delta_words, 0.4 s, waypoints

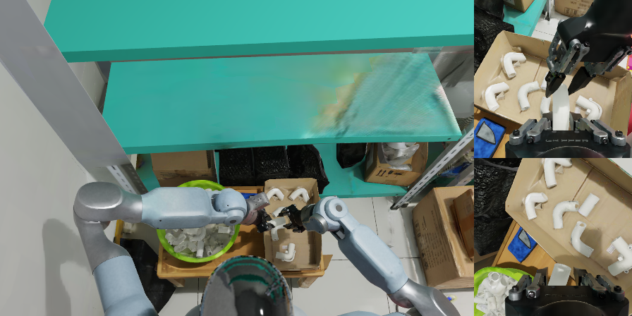R 132 1255 468, -37 89 27, 50 44 -75, 38. L 97 1250 456, 46 87 15, 30 0 -95, 24. Camera 1428, -2 87 50, 100 2 0

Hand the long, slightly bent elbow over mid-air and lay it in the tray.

R left 6 up 1 tipnear 3 cw 12 tipleft 5 open 1 L away 1 tipaway 0 close 24
